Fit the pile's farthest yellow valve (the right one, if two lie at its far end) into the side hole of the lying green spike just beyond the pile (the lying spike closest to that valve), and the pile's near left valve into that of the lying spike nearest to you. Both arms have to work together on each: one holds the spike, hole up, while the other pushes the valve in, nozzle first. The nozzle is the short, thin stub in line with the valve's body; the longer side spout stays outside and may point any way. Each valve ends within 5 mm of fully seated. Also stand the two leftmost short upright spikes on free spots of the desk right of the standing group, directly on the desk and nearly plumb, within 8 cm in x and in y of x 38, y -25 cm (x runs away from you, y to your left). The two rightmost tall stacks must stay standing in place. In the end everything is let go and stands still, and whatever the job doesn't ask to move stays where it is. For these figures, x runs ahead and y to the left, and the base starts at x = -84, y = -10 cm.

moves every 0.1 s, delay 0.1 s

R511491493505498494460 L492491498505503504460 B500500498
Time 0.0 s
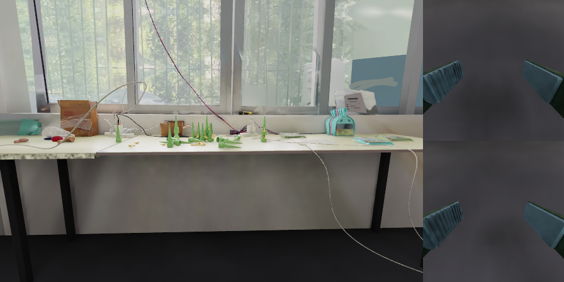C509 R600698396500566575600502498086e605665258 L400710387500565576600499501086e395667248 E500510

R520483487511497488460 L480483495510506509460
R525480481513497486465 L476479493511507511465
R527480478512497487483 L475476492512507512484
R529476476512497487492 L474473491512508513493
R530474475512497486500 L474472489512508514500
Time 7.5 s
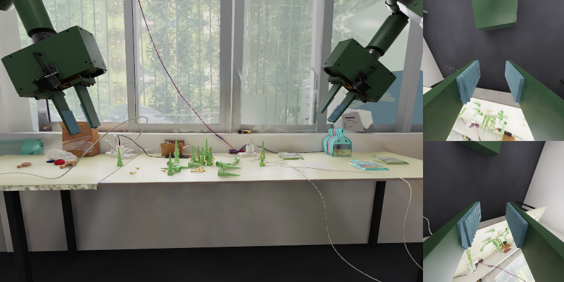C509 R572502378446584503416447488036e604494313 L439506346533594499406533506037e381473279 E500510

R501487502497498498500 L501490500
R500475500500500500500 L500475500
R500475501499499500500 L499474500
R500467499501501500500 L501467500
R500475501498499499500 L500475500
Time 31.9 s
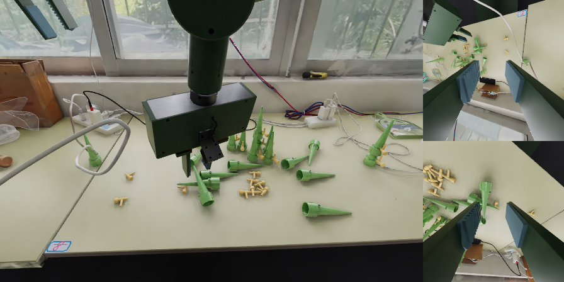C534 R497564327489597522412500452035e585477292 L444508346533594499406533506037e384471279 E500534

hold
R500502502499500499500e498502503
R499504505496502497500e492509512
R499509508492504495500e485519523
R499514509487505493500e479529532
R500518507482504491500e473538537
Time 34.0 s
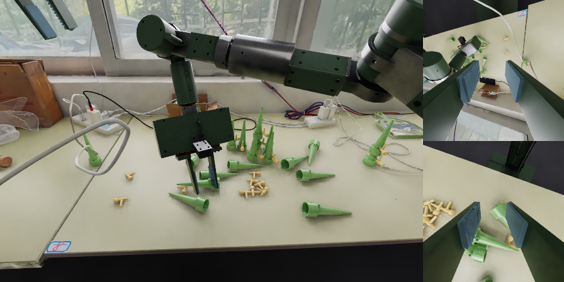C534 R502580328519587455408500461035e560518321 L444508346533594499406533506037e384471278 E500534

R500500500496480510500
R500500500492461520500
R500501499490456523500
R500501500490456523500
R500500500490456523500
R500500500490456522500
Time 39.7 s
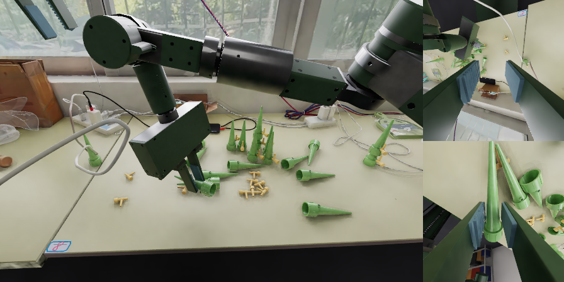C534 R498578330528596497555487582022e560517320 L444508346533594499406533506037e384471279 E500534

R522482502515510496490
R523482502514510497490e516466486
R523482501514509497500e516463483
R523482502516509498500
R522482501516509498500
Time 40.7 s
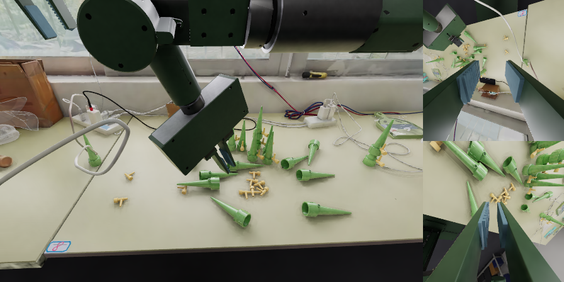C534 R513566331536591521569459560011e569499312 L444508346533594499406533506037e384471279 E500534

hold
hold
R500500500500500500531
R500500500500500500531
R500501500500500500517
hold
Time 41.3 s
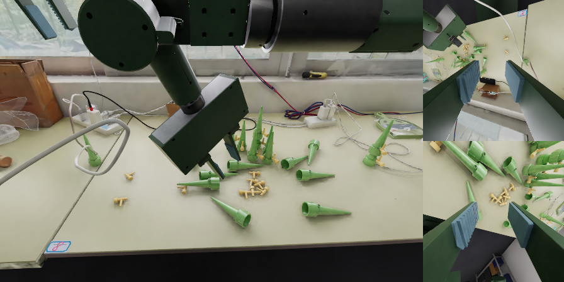C534 R513567331536591521569459560042e569500313 L444508346533594499406533506037e384471279 E500534

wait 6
R503505497496500499500e500502501
R509516490486501497500e501508507
R514528481474501496500e502516513
R516531475467501497500e504521516
R513527473466502499500e505522516
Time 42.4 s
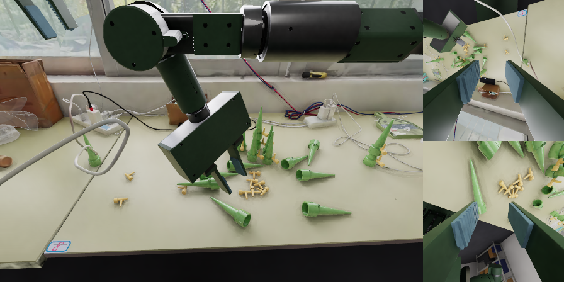C534 R517575325539592496568474568042e570503316 L444508346533594499406533506037e384471279 E500534

R508519477471502501500e504520514
R503511486481502502500e503513509
R501504494492501501500e501505503
hold
hold
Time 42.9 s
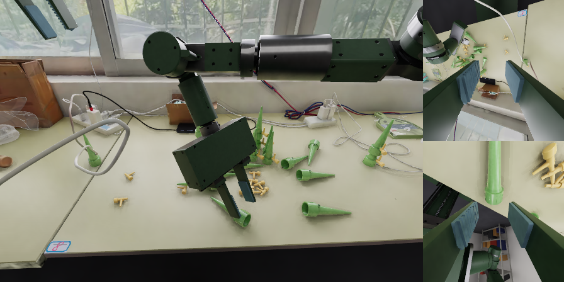C534 R520581317538585463570500571042e571510321 L444508346533594499406533506037e384471279 E500534

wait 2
R500506501
R501512502
R501514503
R500514502
R500514500
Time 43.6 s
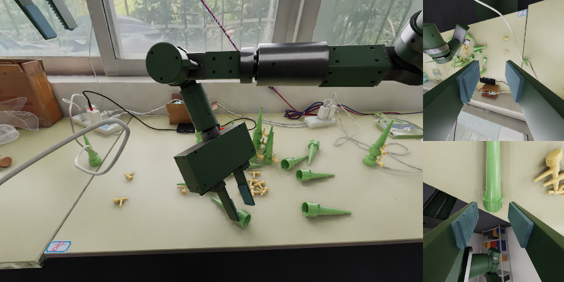C534 R520586318538585463570500571042e571512322 L444508346533594499406533506037e384471279 E500534

R500513499
R501512500
R500507500
R500504500
R500504500
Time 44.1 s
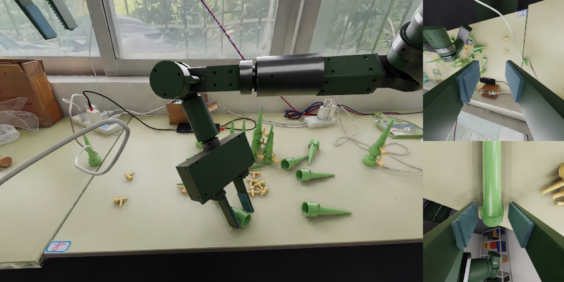C534 R520591318538585463570500571042e571514323 L444508346533594499406533506037e384471279 E500534

R500503500500501500460
R500501500500501500460
R500500500500500500473
R500501500500500500474
R500501500500500500474
R500500500501500500474
R500495500
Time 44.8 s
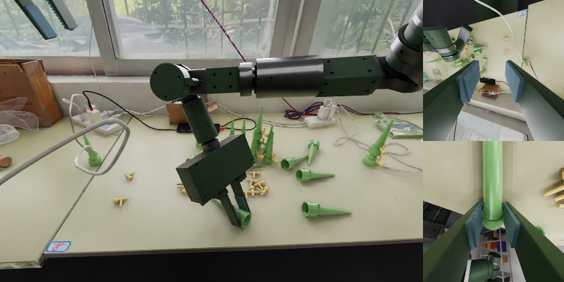C534 R520591317538585463570500571026e572514323 L444508346533594499406533506037e384471279 E500534

R500491500
R502481500
R504473500
R503483501
R501496500
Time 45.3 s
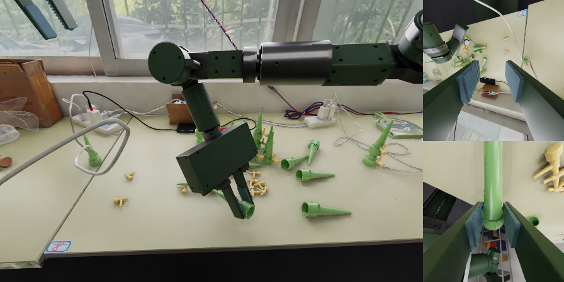C534 R521583317538585463570499571026e573510321 L444508346533594499406533506037e384471278 E500534

hold
hold
R509490501505502498490
R517480501510504496490
R520476501512505495490
R520476501513505496490
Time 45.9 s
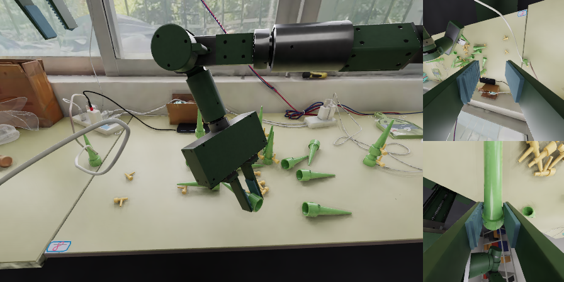C534 R525578318540587469573491568026e576504318 L444508346533594499406533506037e384471279 E500534

R520476501513505496490
R520476501513505497490
R512486501508502498490
R504495501e501492493
hold
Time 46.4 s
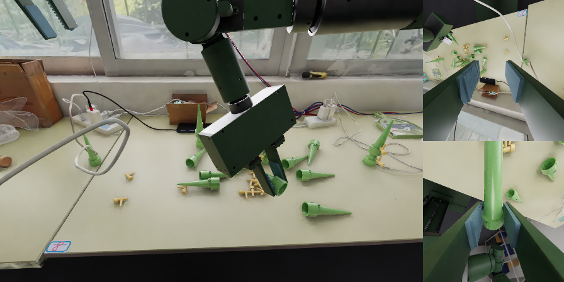C534 R534568318543589483576474559026e582492310 L444508346533594499406533506037e384471279 E500534

hold
hold
hold
R501502502501501500490e501501501
R507504509504503499490e505501502
R515506518509506497490e509501503
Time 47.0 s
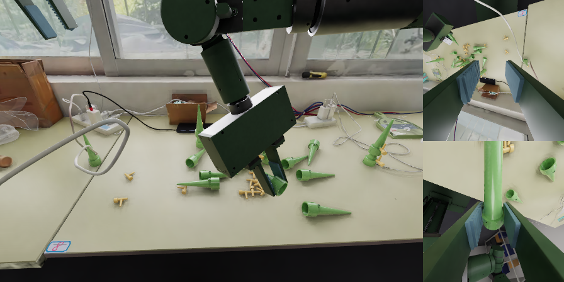C534 R535569319543589485577472557026e583492310 L444508346533594499406533506037e384471279 E500534

R523509527513508496490e514501504
R529511535517510495490e518502505
R536512541520511495490e522503505
R541511545523512495490e525503505
R545510548526513495490e528504505
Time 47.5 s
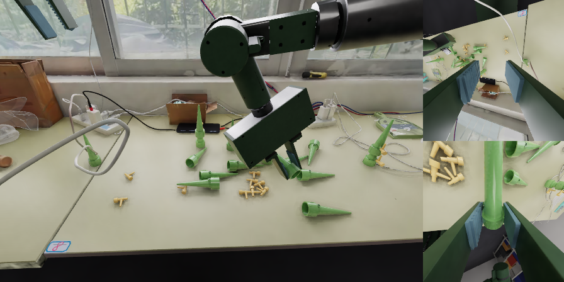C534 R551574339550586506582450529027e592493312 L444508346533594499406533506037e384471279 E500534

R548509549527512496490e530505505
R550508548528511497490e533506505
R550506546529510498490e534508504
R548505543529508500490e535508503
R545504539529506502490e536509501
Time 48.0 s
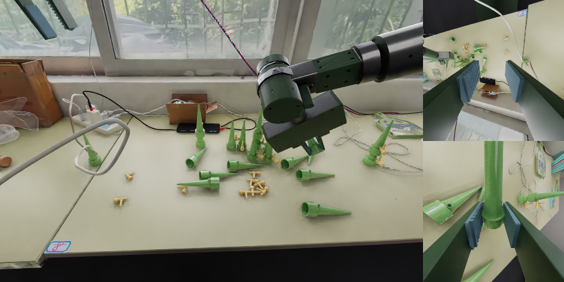C534 R574577361558574535581443487027e607495314 L444508346533594499406533506037e384471279 E500534

R541503533527504503490e536510500
R536504527525502505490e535510499
R530504522524500507490e534510498
R525505516522499508490e532511497
R519505511519497509490e529511497
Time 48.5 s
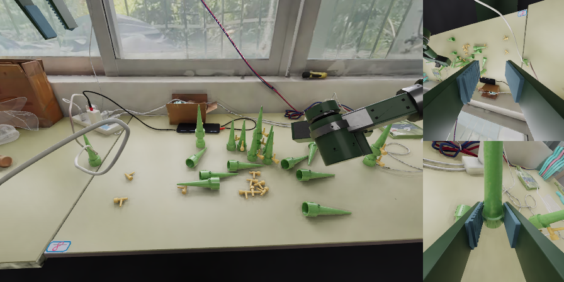C534 R593578376554555564584465459027e624500313 L444508346533594499406533506037e384471279 E500534

R514506506516496509490e527510496
R509506501513496509490e524510496
R506506498511496509490e521509496
R504506497509496509490e518507496
R502505496506497507490e514506496
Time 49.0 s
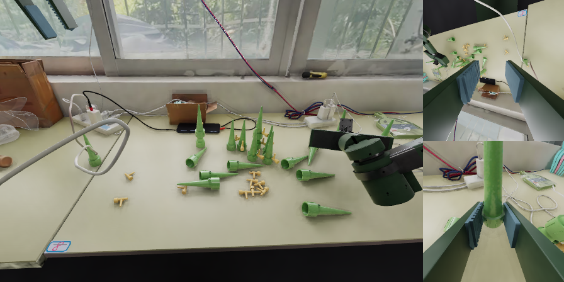C534 R598581378539543581591493460026e637505311 L444508346533594499406533506037e384471279 E500534

R500503497504498505490e510505497
R500502498503498503490e506503498
Re503501499
hold
hold
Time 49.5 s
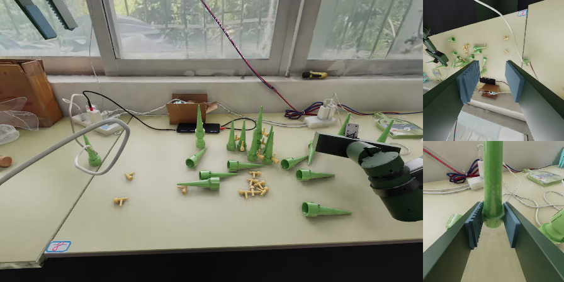C534 R598582377535541584593499462027e641507311 L444508346533594499406533506037e384471279 E500534

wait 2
R500502500
R500504500
R500506500
R500506500
R500506500
R500505500
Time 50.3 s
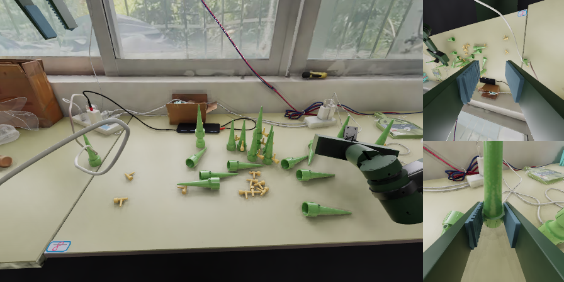C534 R598584377535541584593500462027e641508311 L444508346533594499406533506037e384471279 E500534

R500503500
R500503500
R500504500
R500506500
R500506500
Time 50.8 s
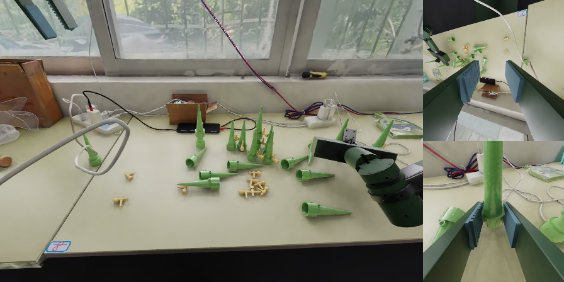C534 R598586377534541584593500462027e640509313 L444508346533594499406533506037e384471279 E500534

R500505500
R500503500
R500503500
R500504500
R500505499
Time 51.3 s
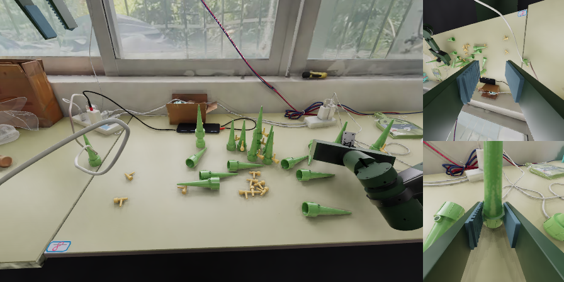C534 R598588377534542584593500462027e640510314 L444508346533594499406533506037e384471279 E500534

R500504500
R500503500
R500504500
R500504500
R500504500
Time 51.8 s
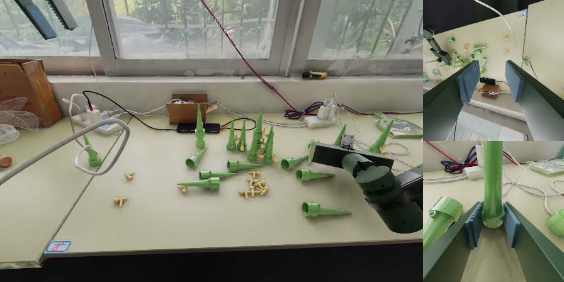C534 R598590377534541584593500462027e640511315 L444508346533594499406533506037e384471279 E500534

R500504500
R500504500
R500500500
R500500500
hold
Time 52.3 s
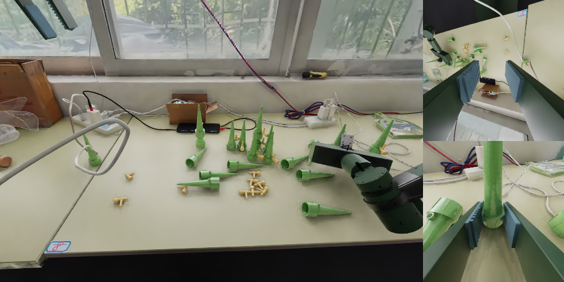C534 R598590377535541585593500462027e639512315 L444508346533594499406533506037e384471279 E500534

hold
hold
R500501500500500500516
R500500500500500500516
R499498497500500500511
R497495494
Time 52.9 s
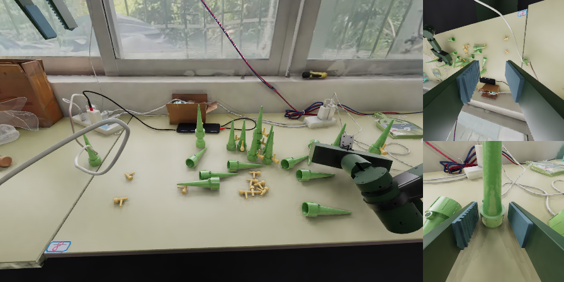C534 R598590377535541584592500462042e639511315 L444508346533594499406533506037e384471279 E500534

R495491489
R494488486
R493478486
R492470487
R489459492500498500500
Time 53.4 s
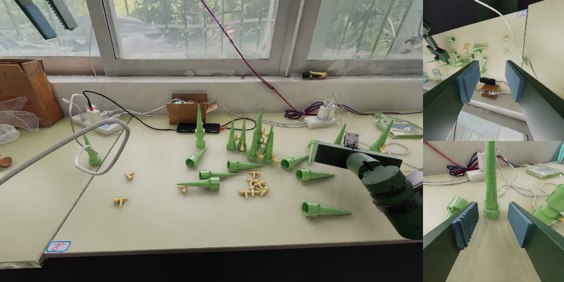C534 R595582370535542584592499462042e638505311 L444508346533594499406533506037e384471279 E500534

R488452496
R478456496499494501500
R469464494497489501500
R465469493497487501500
R464471493497488501500
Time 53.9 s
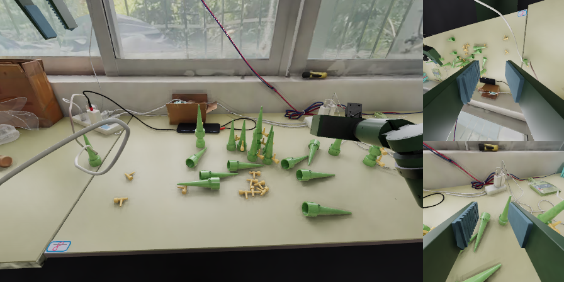C534 R584564367524545586596498474042e640495301 L444508346533594499406533506037e384471279 E500534

R464473493497488500500
R463472493497488500500
R463473492497488501500
R462473492498487501500
R462474492498487501500
